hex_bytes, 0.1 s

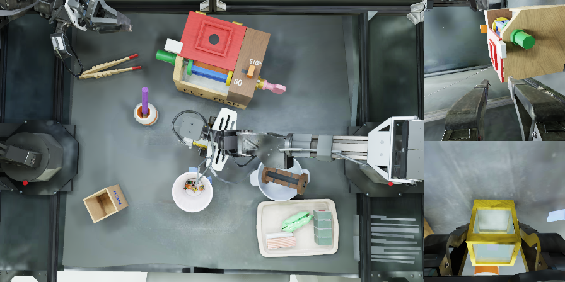R -14 875 63, -41 90 12, -28 0 -96, 51. L -190 707 307, 95 15 -28, -13 99 8, 21. Camera 910, 0 100 6, 100 0 0

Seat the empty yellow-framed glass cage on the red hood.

7EF8047E5800800800612800800800800800800AB8
